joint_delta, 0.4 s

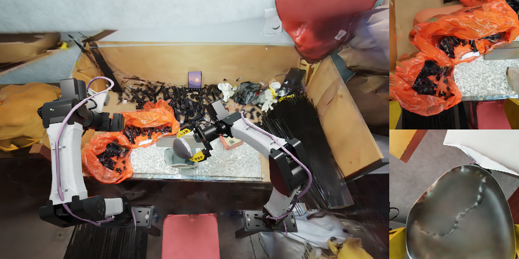R joints 34 102 76 -36 -74 79, 223 49 230, -43 87 -25, -62 -49 -62, 92. L joints 12 77 97 -84 6 12, 271 335 315, 45 -2 -89, -2 -100 1, 94. Camera -126 -3 936, 52 2 -85, 3 -100 -1

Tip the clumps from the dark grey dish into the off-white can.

R494520489498448492487
